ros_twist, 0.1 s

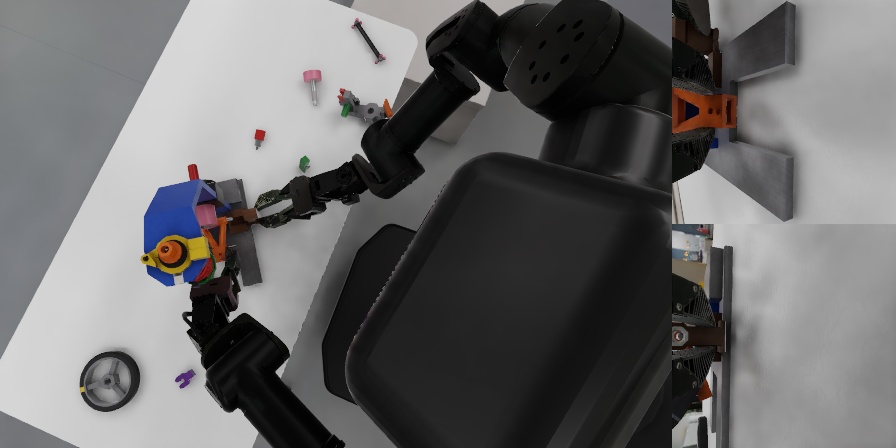R 397 -91 31, 71 50 -50, -58 82 -1, 18. L 441 17 39, 42 -61 -67, 82 57 0, 30. Camera 161 16 958, 7 -16 -98, -93 -38 0

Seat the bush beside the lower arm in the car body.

right_twist: {linear: {x: 0.004, y: 0.006, z: 0.000}, angular: {x: 0.00, y: 0.00, z: 0.00}}
right_gripper: {position: 0.000}
left_twist: {linear: {x: 0.000, y: 0.000, z: 0.000}, angular: {x: 0.00, y: 0.00, z: 0.00}}
left_gripper: {position: 0.000}
